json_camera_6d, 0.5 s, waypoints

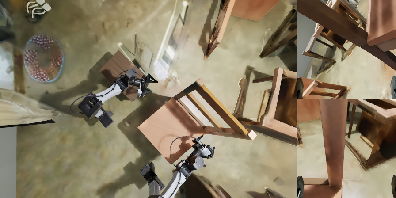R 377 276 1092, 72 -59 37, 67 73 -15, 98. L 31 -83 1152, 94 25 22, -33 61 73, 98. Camera 1667, 0 -8 -100
{"right": {"position": [0.377, 0.276, 1.092], "rotation": [0.182, -0.359, -0.915, 0.672, 0.725, -0.151], "gripper": 0.098}, "left": {"position": [0.031, -0.083, 1.152], "rotation": [-0.051, 0.756, -0.653, -0.326, 0.605, 0.726], "gripper": 0.098}}

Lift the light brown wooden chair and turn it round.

{"right": {"position": [0.376, 0.257, 1.130], "rotation": [0.058, -0.169, -0.984, 0.647, 0.757, -0.092], "gripper": 0.098}, "left": {"position": [0.057, 0.012, 1.240], "rotation": [-0.593, 0.762, -0.263, -0.188, 0.186, 0.964], "gripper": 0.098}}
